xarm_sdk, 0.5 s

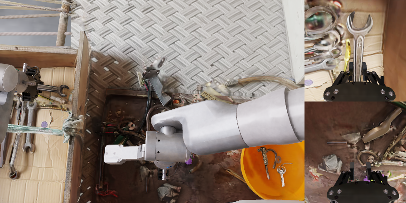R 257 26 49, -1 1 -100, 100 -5 -1, 23. L 473 377 57, 26 -5 -96, 95 -15 27, 17. Camera 131 53 988, 31 0 -95, 1 -100 0
right.set_servo_cartesian([256.5, 26.0, 49.2, -179.6, -0.5, 87.0])
right.set_gripper_position(286)
left.set_servo_cartesian([473.2, 377.3, 56.7, 164.5, 0.4, 81.2])
left.set_gripper_position(213)

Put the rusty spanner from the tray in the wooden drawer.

right.set_servo_cartesian([257.0, 25.5, 44.6, -179.7, -0.1, 87.3])
right.set_gripper_position(227)
left.set_servo_cartesian([474.0, 376.3, 56.3, 164.6, 0.4, 81.1])
left.set_gripper_position(365)
